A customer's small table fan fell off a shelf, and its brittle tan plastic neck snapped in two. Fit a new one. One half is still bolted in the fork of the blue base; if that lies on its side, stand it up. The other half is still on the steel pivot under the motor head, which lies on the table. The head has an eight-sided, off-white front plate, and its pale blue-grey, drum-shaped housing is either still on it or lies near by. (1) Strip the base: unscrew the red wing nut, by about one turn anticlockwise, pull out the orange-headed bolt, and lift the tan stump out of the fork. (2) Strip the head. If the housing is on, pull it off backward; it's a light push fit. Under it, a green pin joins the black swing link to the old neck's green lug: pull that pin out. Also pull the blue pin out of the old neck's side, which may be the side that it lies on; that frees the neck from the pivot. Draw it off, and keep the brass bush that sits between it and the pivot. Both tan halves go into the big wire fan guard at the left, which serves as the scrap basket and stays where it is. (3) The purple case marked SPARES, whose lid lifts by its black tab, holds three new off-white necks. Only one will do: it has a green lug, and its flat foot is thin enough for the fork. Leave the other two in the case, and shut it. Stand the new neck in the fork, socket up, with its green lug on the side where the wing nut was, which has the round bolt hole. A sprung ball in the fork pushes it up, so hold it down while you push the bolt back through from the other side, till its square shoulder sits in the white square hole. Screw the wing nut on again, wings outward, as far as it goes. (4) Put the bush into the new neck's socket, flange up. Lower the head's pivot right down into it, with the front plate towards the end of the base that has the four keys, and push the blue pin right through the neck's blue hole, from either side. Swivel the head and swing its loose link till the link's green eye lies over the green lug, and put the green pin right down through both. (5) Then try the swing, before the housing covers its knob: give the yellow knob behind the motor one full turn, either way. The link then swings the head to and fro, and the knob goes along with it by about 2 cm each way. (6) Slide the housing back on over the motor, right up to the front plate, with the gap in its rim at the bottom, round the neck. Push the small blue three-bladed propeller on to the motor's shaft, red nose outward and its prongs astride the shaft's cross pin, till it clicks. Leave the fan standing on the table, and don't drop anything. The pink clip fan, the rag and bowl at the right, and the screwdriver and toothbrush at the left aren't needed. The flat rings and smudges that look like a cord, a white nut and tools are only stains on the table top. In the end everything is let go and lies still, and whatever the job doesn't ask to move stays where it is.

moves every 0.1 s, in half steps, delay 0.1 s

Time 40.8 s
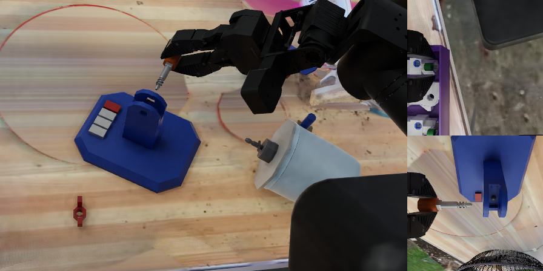C557 R529685399433570525434429524021e631643324 L450701311500600500400500507024e420607258

L500500498500500500484
L502500498500500500493
L502500500500500500493
L502502500500500500493
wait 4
L500492498
L500482498
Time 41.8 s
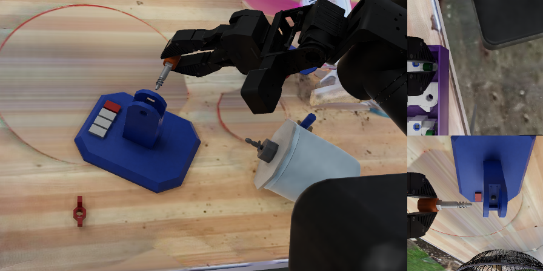C557 R529685399433570525434429524021e631643324 L450701311500600500400500507013e420607257

L498462498
L498448500
L497426487
L495408470
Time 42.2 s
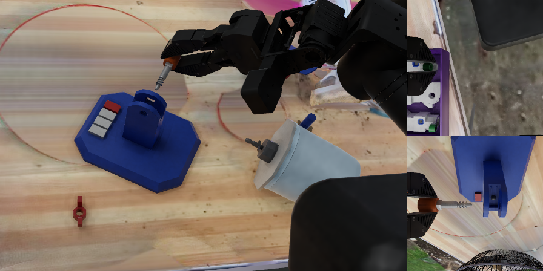C557 R529685399433570525434429524021e631643324 L450694309500600499400500507013e420605255

L526418483500480484490
L560434506497458469490
L582452527493440457490
L593464540493432451490
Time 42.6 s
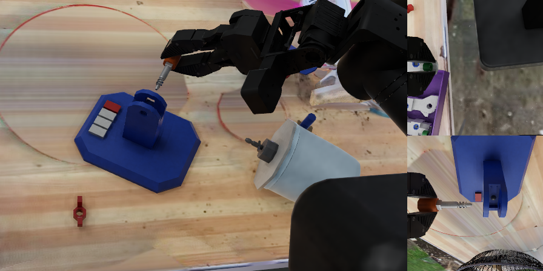C557 R529685399433570525434429524021e631643324 L459678307517599498402517487013e420604248

L596470545493430449490
L596470545491432449490
L594470548492432447490
L591470551492432445490
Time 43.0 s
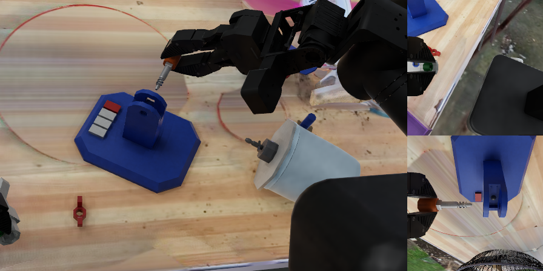C557 R529685399433570525434429524021e631643324 L480671317551585511434547442013e420604242

L584472554492434445490
L584472556492434445490
L579474559492434445490
L578474561492436445490
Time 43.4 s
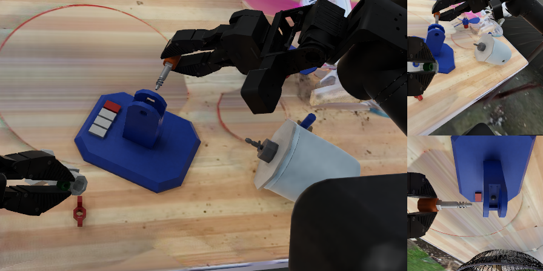C557 R529685399433570525434429524021e631643324 L497664331569561539493560420013e421605235

L571472567491436442490
L570470571491438442490
L559470581486440444490
L556466587484442443490
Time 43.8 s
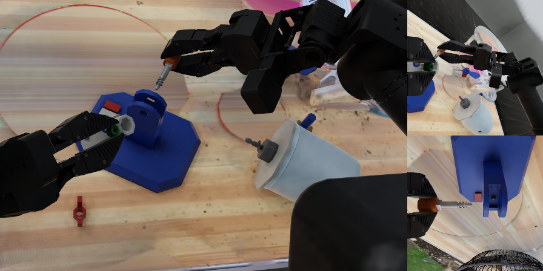C557 R529685399433570525434429524021e631643324 L510657349562535570555545429013e421607240

L545460599482442443490
L542458602483444441490
L528482576489460459490
L518508545493478476490e524508583
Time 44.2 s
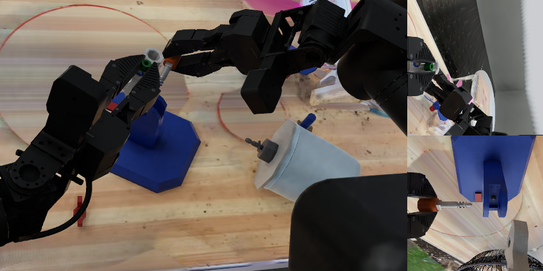C557 R529685399433570525434429524021e631643324 L517649368540523589590507458013e422611263

L503522521496490491490e514502544
L502520509
L497512503
L498504502
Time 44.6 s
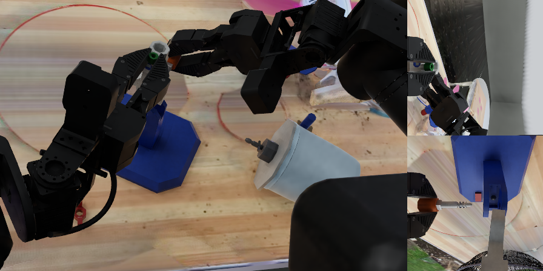C557 R529685399433570525434429524021e631643324 L519653372535523591593500464013e425612273

hold
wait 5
L500508500
L500516498
L501520496
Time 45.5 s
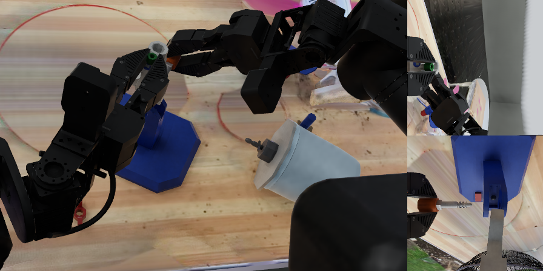C557 R529685399433570525434429524021e631643324 L519654373535522591593500464013e425613273

L500514498
L502506500
L503504503
L503504505
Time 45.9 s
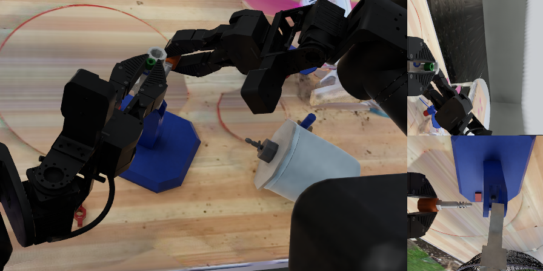C557 R529685399433570525434429524021e631643324 L519656372535522591593500464013e425614273

L503504505
L502506502
L502504498500500498490
L500504498
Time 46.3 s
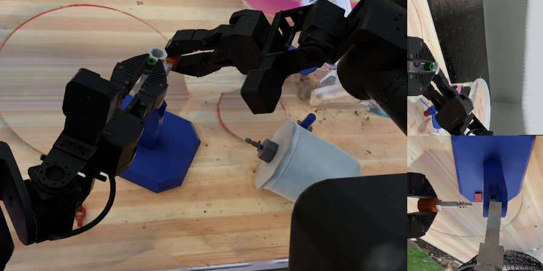C557 R529685399433570525434429524021e631643324 L519656373535523591593500464013e425614274

L502504498502500498490
L501504496505500497490
L501506494507500497490
L502508492507500497490
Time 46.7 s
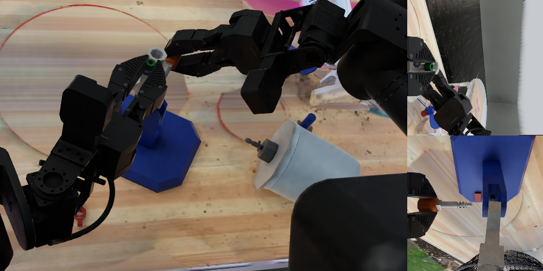C557 R529685399433570525434429524021e631643324 L519656373535519592593500464013e426615274

L502510492505500497490
L499510494505500497490
L499510494505500497490
L501512494505500497490
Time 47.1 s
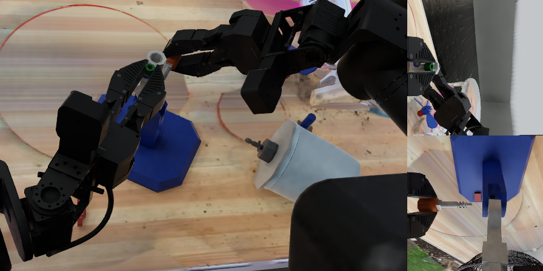C557 R529685399433570525434429524021e631643324 L519657371536514592593499464013e426618274

L502512492505500497490
L501508494
L500506498
hold
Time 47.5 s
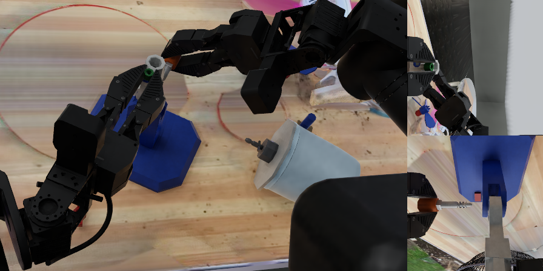C557 R529685399433570525434429524021e631643324 L519658370536510593593499464013e427620275

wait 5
R497500493 L502510498502500500490
R497500487 L505518497504502501490
R497500485500500502490 L505522497
R501500486 L502522500
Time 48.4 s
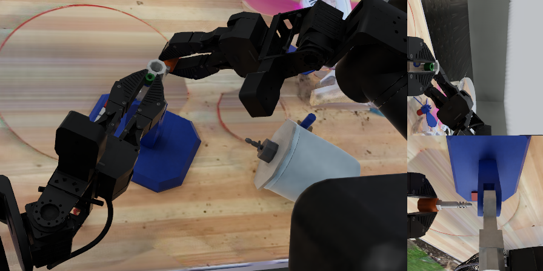C557 R528685398433570524434428524021e632643323 L519661370536509593593500463013e428621276

R502500492 L500518500
L498518500
L498512500
L500508500
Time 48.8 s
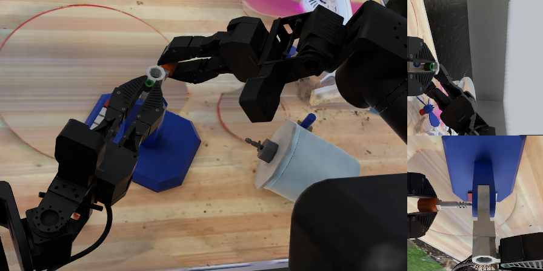C557 R527685396432569524435428524021e632644322 L519664370537509593593500463013e429623277

hold
hold
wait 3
R496500489500502502490
R491500477
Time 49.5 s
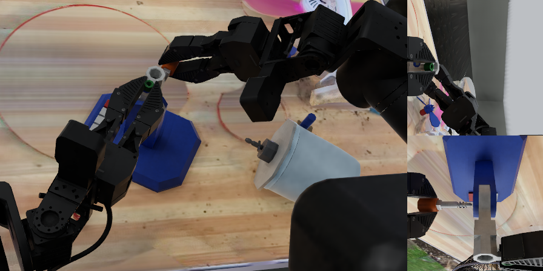C557 R528685396432569525435428525021e633644322 L519664370537509593593500463013e429623277

R488502471
R490502473
R491500475
R491500475
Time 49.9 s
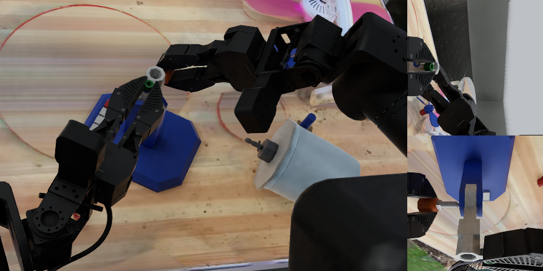C557 R526685391432569525436428526021e634647319 L519664370537509593593500463013e429623277

R489500475
R491500477
R491500477
R491500477
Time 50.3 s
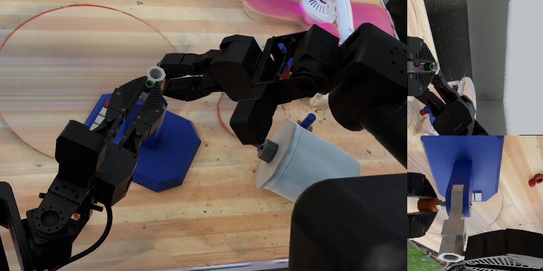C557 R524685387432569525436428526021e635648317 L519664370537509593593500463013e429623277

R491500477
R491500477
R495500487
R497500493
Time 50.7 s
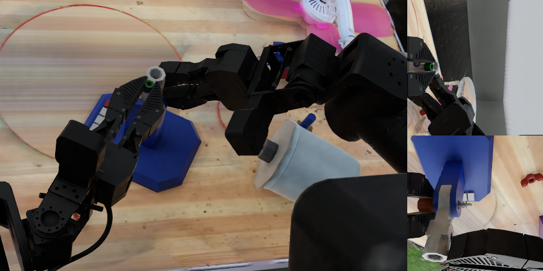C557 R523685383432569525436428526021e635650315 L519664370537509593593500463013e429623277

R497500495
R497500495
R497500495
R497500495
R497500495
R497500495
R497500495
R497500495
R497500495
R497500495
R498500498
R498500498
R498500498 L498502500500500500522
R498500498 L498502500500500500522
L500498500500500500518
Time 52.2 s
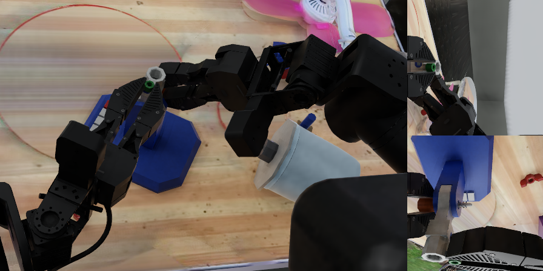C557 R523685382432569525436428525021e636650315 L519666370537510593593500463020e429623277

L502488502502500498508
L502486502
L502484500
L502484500
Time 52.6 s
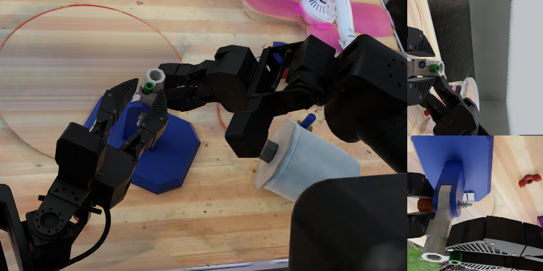C557 R522685382432569525436428525021e635650315 L519667370536511592593500463033e429623276

L502486502
L496484489
L492482473
L478502454482494500500
L470520444463490502500
L472532444441484505500
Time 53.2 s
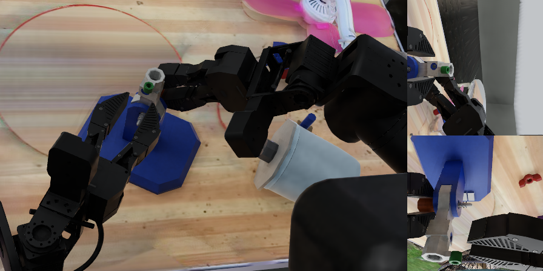C557 R522685382432569525436428525021e635650315 L515670363533521592594498466033e426620271

L474546451426480508500
L481536457426480508500
L479530465433480507500
L476534470432480509507
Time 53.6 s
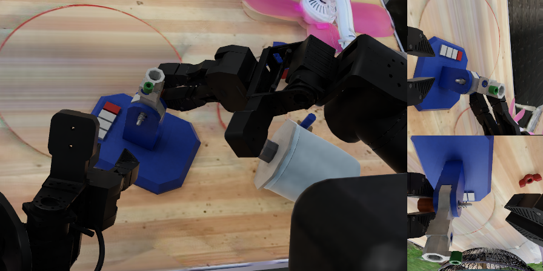C557 R522685382432569525436428525021e635650315 L508686350517570569598490485033e423612268

L471542473428480510507
L468544480430478511507
L465546484431478513500
L471536491448482511500
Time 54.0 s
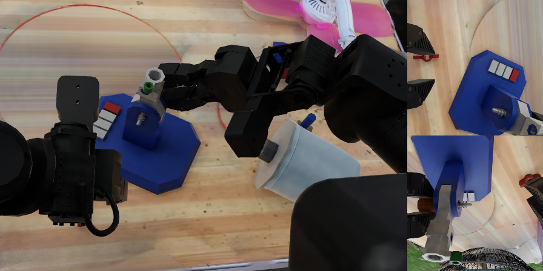C557 R522685382432569525436428525021e635650315 L503698339505598521600494505040e428606281

L476524505468488507500
L487510505487494503500
L491500510
L498496508
